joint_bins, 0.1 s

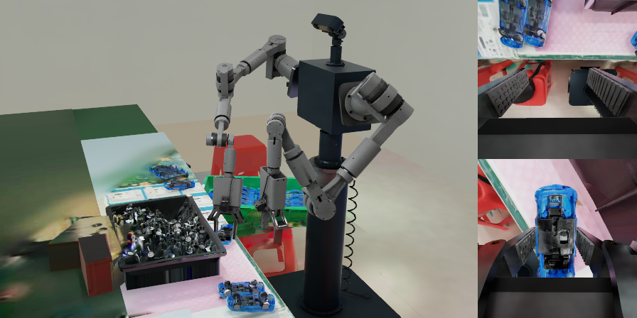R joints -7 112 1 -33 87 51 11, 430 150 25, 16 27 -95, 85 -53 0, 55. L joints 42 93 -99 -108 -22 149 -28, 380 427 156, 1 -2 -100, 1 -100 2, 81. Camera 930 1680 888, -32 -88 -34, -94 34 0

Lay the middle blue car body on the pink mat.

128 129 127 128 127 128 129 217 128 128 128 128 128 128 128 255
